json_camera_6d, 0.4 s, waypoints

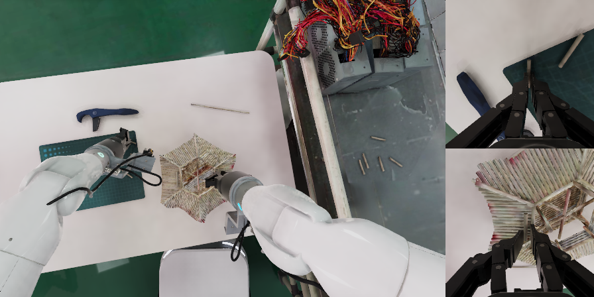R -8 72 730, -23 -6 97, -97 5 -22, 9. L -296 -22 835, -7 -20 98, -37 92 16, 3. Camera 865, 7 -7 -100
{"right": {"position": [-0.008, 0.072, 0.730], "rotation": [0.033, 0.997, 0.071, -0.973, 0.048, -0.225], "gripper": 0.009}, "left": {"position": [-0.296, -0.022, 0.835], "rotation": [0.926, 0.349, 0.140, -0.369, 0.915, 0.160], "gripper": 0.003}}

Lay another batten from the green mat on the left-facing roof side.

{"right": {"position": [0.004, 0.070, 0.701], "rotation": [0.030, 0.997, 0.074, -0.973, 0.046, -0.227], "gripper": 0.009}, "left": {"position": [-0.290, -0.018, 0.820], "rotation": [0.907, 0.396, 0.142, -0.414, 0.900, 0.140], "gripper": 0.000}}
